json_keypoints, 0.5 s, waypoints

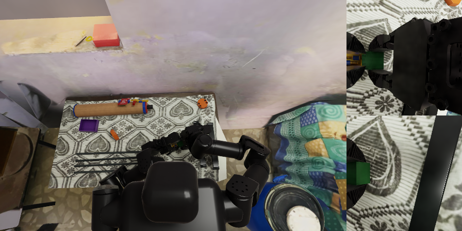R 306 -66 26, -8 26 -96, -95 -31 0, 34. L 295 -29 52, 17 -51 -84, -95 -31 0, 19. Camera 72 -13 1153, 35 -1 -94, -4 -100 -1
{"right": {"points": [316.0, -96.8, 141.9, 331.8, -57.3, 26.5, 280.7, -73.7, 26.4]}, "left": {"points": [275.4, 32.9, 153.0, 276.7, -34.7, 52.0, 314.1, -22.5, 51.9]}}

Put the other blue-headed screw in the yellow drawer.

{"right": {"points": [315.9, -96.9, 141.9, 324.2, -59.5, 26.5, 287.7, -71.4, 26.5]}, "left": {"points": [269.2, 42.1, 171.1, 267.3, -26.8, 70.0, 313.3, -11.7, 70.4]}}
